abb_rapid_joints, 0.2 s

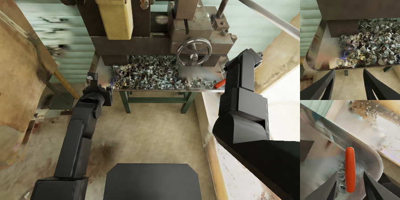R joints -36 3 -19 -60 0 -39 68, 656 -381 78, 32 -20 -92, -83 -53 -17, 44. L joints -4 -7 -1 100 7 -3 -33, 556 216 112, 89 -8 -44, -9 -100 0, 48. Torso joints 80. Base. Camera 218 27 586, 50 -1 -86, 0 -100 1
T_ROB_R: MoveAbsJ [-35.7,3.1,-18.9,-60.0,-0.2,-39.5,68.0], vmax, fine, tool0;
T_ROB_R: g_MoveTo 43.8;
T_ROB_L: MoveAbsJ [-3.6,-6.9,-0.5,100.3,7.5,-3.4,-32.7], vmax, fine, tool0;
T_ROB_L: g_MoveTo 48.3;
Set_torso [80.0];
Set_base [0.0,0.0,0.0];

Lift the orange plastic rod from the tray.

T_ROB_R: MoveAbsJ [-35.7,3.1,-18.9,-59.5,-1.0,-39.2,66.6], vmax, fine, tool0;
T_ROB_R: g_MoveTo 44.3;
T_ROB_L: g_MoveTo 48.4;
Set_base [-0.2,0.0,0.0];
